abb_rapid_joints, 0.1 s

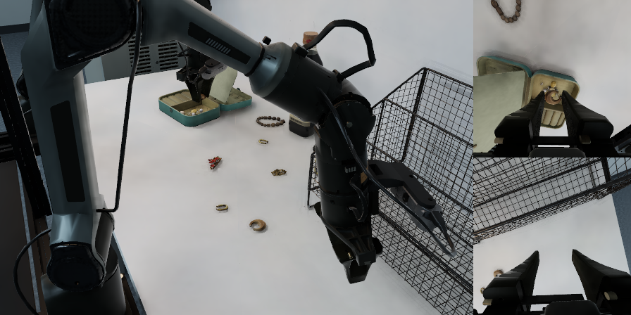R joints -20 95 -59 0 46 -1, 315 -412 89, 17 -6 -98, -34 -94 0, 59. L joints -12 112 -78 -3 60 51, 366 218 68, 0 2 -100, -89 -46 -1, 29. Camera -8 -715 507, 38 76 -53, 89 -45 0
T_ROB_R: MoveAbsJ [-20.3,95.1,-58.5,-0.2,45.9,-1.0], vmax, fine, tool0;
T_ROB_R: g_MoveTo 58.8;
T_ROB_L: MoveAbsJ [-12.1,111.7,-78.0,-2.6,59.9,51.4], vmax, fine, tool0;
T_ROB_L: g_MoveTo 28.7;

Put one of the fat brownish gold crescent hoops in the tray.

T_ROB_R: g_MoveTo 59.5;
T_ROB_L: MoveAbsJ [-10.5,112.6,-72.7,-3.9,52.6,61.3], vmax, fine, tool0;
T_ROB_L: g_MoveTo 24.7;
